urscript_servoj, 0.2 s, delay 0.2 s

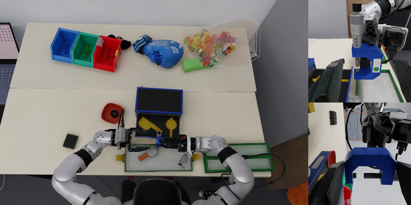R joints -61 -63 69 11 -41 -52 -39, 249 -17 152, 0 100 -1, -2 1 100, 54. L joints -65 71 -82 -2 -82 -30 -54, 254 35 176, 2 -100 1, -100 -2 -1, 53. Camera 63 20 1018, 37 0 -93, 3 -100 2
servoj([-1.0656, -1.1012, 1.2035, 0.1868, -0.7114, -0.9063, -0.6726]) # right
rq_move(87) # right
servoj([-1.1319, 1.2419, -1.4316, -0.0279, -1.4288, -0.5243, -0.9494]) # left
rq_move(91) # left

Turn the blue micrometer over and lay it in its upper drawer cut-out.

servoj([-1.0700, -1.0978, 1.1954, 0.1918, -0.6963, -0.9166, -0.6768]) # right
rq_move(213) # right
rq_move(92) # left
